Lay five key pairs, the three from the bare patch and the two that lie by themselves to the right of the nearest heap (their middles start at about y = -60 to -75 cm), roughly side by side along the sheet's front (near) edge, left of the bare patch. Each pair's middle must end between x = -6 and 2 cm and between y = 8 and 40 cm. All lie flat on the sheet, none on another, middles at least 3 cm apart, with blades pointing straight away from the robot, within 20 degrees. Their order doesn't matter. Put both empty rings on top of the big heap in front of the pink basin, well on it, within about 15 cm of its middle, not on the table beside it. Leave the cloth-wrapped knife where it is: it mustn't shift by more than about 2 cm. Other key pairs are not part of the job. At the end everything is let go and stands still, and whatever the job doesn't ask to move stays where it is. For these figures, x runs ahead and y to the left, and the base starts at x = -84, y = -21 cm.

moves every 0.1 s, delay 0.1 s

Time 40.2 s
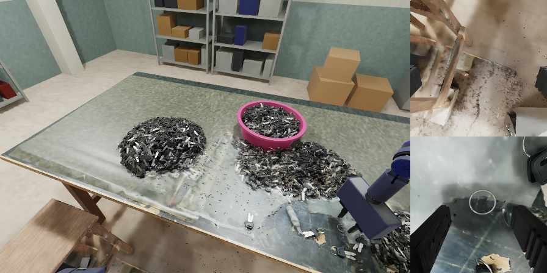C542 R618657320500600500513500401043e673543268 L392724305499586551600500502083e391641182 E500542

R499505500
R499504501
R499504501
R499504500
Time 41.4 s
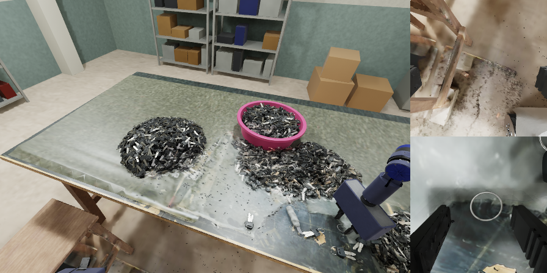C542 R617661321500600500513500401043e672545269 L392724305499586551600500502083e391641182 E500542

R500503500
R500502500
R500502500
R500503500
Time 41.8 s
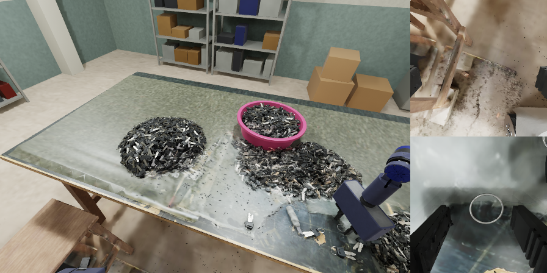C542 R617662321500600500513500401043e672545270 L392724305499586551600500502083e391641182 E500542

R500502500
hold
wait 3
R501503499500499500493
R502505497500500500493
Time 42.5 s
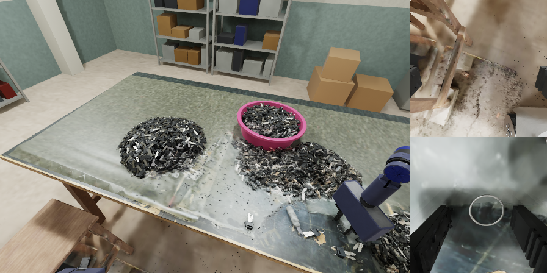C542 R617663321500600500513500401040e672546270 L392724305499586551600500502083e391641182 E500542

R501503497500500500478
R501501499500500500480
R501501499500500500490
R501501498500500500494
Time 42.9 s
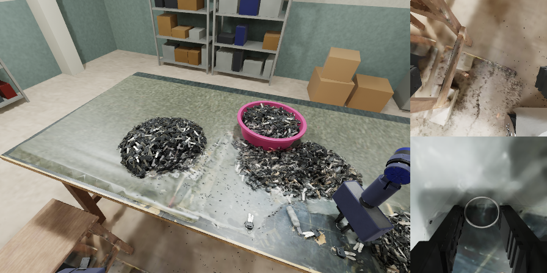C542 R617663322499600501513501401025e672546270 L392724305499586551600500502083e391641182 E500542

R501501498499500500494
R500501499499500500494
R501495498500500500504
R501489499
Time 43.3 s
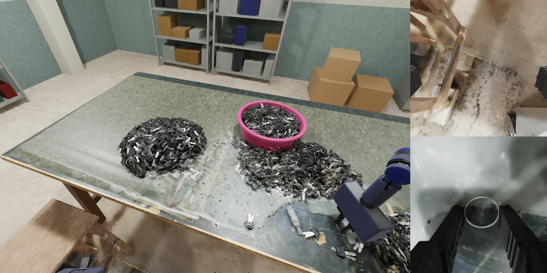C542 R617663321499600501513501401025e672545269 L392724305499586551600500502083e391641182 E500542

R500487500
R500487500
R500486500
R500486500
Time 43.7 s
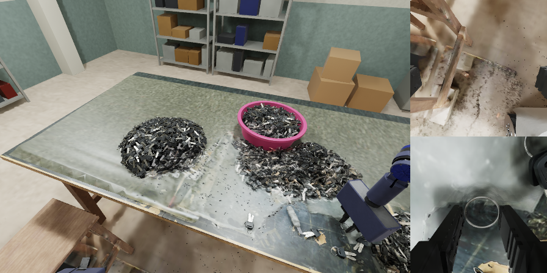C542 R618658319500600500513500401025e673543267 L392724305499586551600500502083e391641182 E500542

R500487500
R500488500
R500494500
hold
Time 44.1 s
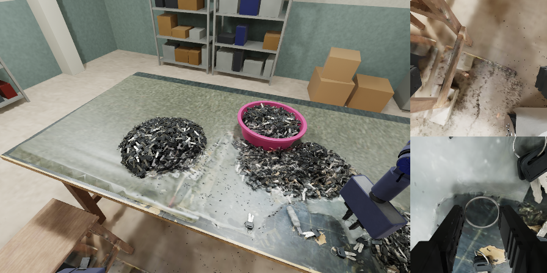C542 R618653320500600500513500401025e674541266 L392724305499586551600500502083e391641182 E500542

hold
hold
R500498507501500499500e497501504
R499493527503501498500e492504511
R496486553506502497500e484508519
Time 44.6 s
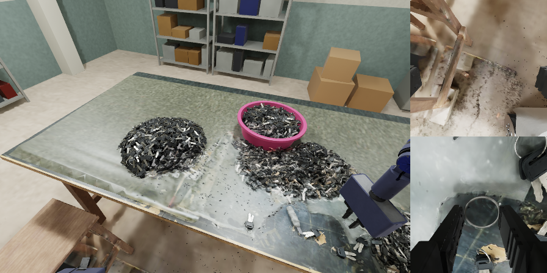C542 R618652322501600501512501401025e673541268 L393724305499586551600500502083e391641183 E500542

R491480571509504496500e477512527
R487474581510506497500e470515531
R484471583509509498500e464518533
R481472577507512500500e459521534
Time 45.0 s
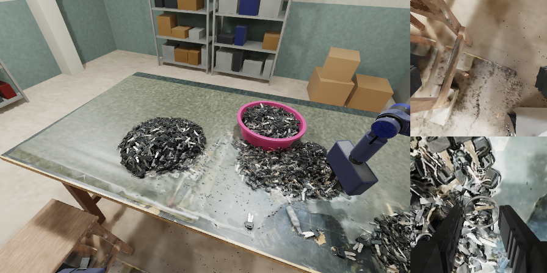C542 R614641355507599515505514401025e662546279 L392724305499586551600500502083e391641182 E500542

R478478565504513502500e455523532
R478486549501515503500e453523529
R477497532497516505500e453523524
R477507517493515506500e453522520
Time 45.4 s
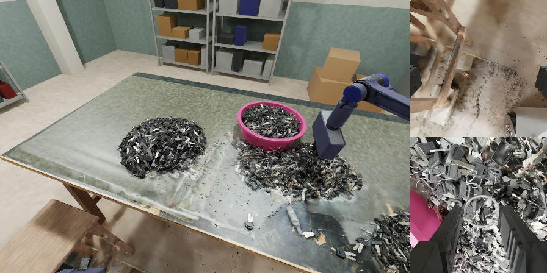C542 R606633380507598518483519403025e643555291 L392724305499586551600500502083e391641182 E500542

R478514504490513506500e457519516
R478518494490510505500e464515511
R481516492492508504500e473511507
R489511493494504503500e484507504
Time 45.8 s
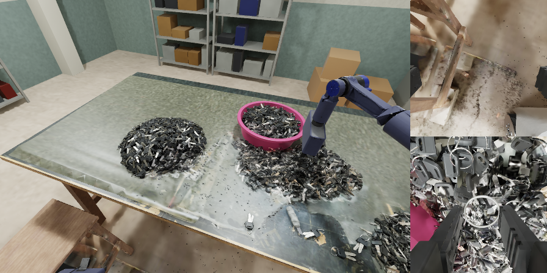C542 R597638382502600504465504407025e627563297 L392724305499586551600500502083e391641182 E500542

R496504497498501501500e493503501
hold
hold
hold
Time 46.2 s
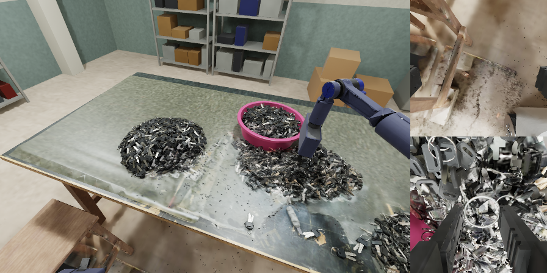C542 R594644381501600500461501408025e622568298 L391728308499586551600500501083e387645186 E500542

hold
R499506500
R499511500
R500512500
R500511500499500501500
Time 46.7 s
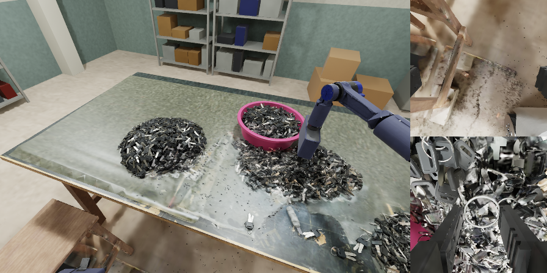C542 R594647381500600500461500408025e621570298 L391728308499586551600500501083e387645186 E500542

R500510500
R500507500
R500505500
R500505500
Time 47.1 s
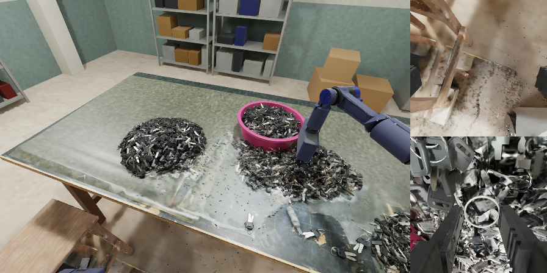C542 R594650381500600499461499408025e620571298 L391728308499586551600500501083e387645186 E500542

R499503500500500500514
R500501500500500500514
R500500500500500500507
hold
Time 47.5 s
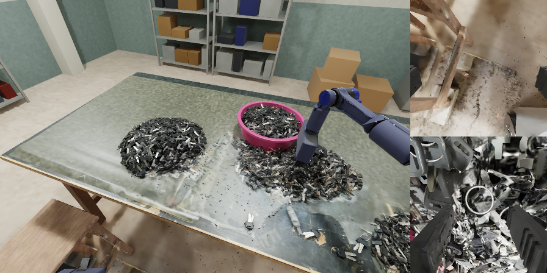C542 R594651381500600499461499408038e620571298 L391728308499586551600500501083e387645186 E500542

hold
hold
R500494500
R500488500
R500487500
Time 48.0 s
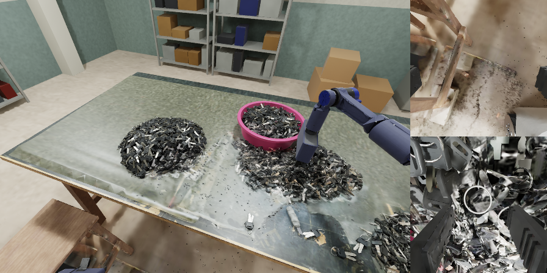C542 R594650381500600499461499408038e620571298 L391728308499586551600500501083e387645186 E500542

R500487500
R500488500
R500494500
hold
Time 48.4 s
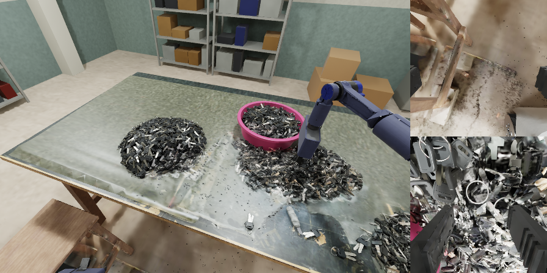C542 R594646381500600499461499408038e621569299 L391728308499586551600500501083e387645186 E500542

hold
hold
R508500501e505499499
R529501501501499498500e517496496
R557500500502497497500e534492490
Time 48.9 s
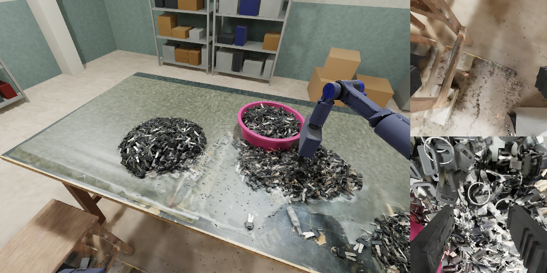C542 R597645381500600499462499408038e624568298 L390728308499586551600500501083e387645185 E500542

R583500495502495497500e549488484
R605500487502495496500e560484476
R621501475501496496500e566481466
R630501459500497497500e568478456
